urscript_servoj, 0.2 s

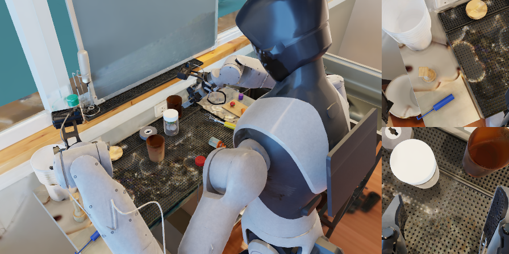R joints -20 -51 34 -120 -35 39 76, 472 -65 156, 64 33 -70, 46 -89 0, 83. L joints 110 -30 -161 -117 -8 -17 -81, 354 445 301, 76 -30 -57, -38 -92 -2, 121. Camera -282 681 903, 54 -55 -64, -71 -70 0
servoj([-0.3543, -0.8820, 0.5908, -2.0942, -0.6164, 0.6884, 1.3302]) # right
rq_move(80) # right
servoj([1.9196, -0.5277, -2.8149, -2.0480, -0.1332, -0.3042, -1.4182]) # left
rq_move(0) # left

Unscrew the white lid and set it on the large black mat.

servoj([-0.3343, -0.9993, 0.5134, -2.0151, -0.6539, 0.7059, 1.3169]) # right
rq_move(81) # right
